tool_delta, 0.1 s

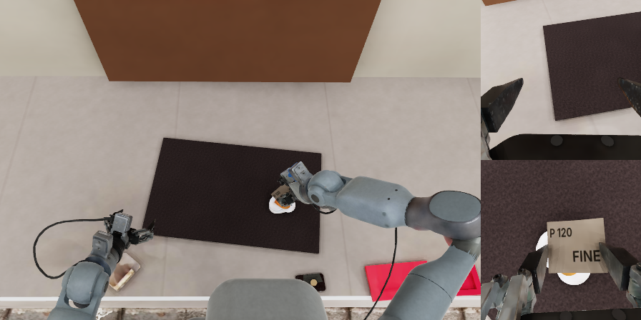R 149 1285 549, -28 91 31, 74 0 67, 57. L -300 1162 433, 21 58 79, 96 3 -28, 101. Camera 1353, 0 88 47, 100 0 0

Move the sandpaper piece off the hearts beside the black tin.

R500496493500500500496
